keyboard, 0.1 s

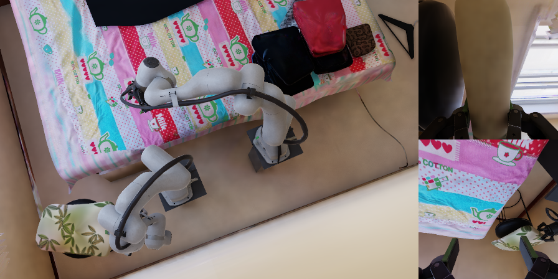R -341 1944 634, -34 90 -29, 66 0 -75, 91. L -516 2219 25, -99 -3 10, 3 -100 -4, 49. Camera 2200, 1 97 23, 100 -1 0

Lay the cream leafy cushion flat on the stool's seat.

L> d1 f6 x39
